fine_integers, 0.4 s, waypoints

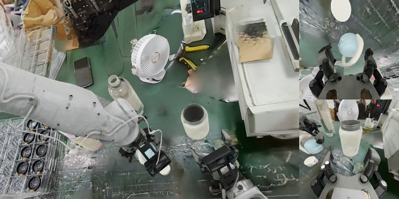R 363 -164 71, 83 56 -4, 56 -83 0, 100. L 329 37 45, 1 0 -100, -71 70 0, 92. Camera 147 -205 759, 43 29 -85, 14 -96 -26
36310,-16372,7127,-19204,-5923,-18460,9968,32909,3689,4498,-12089,28933,-27,9207

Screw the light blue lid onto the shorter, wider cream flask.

36663,-15960,5059,-19698,-5235,-18942,10034,32712,3676,3612,-12257,28881,-19,3781
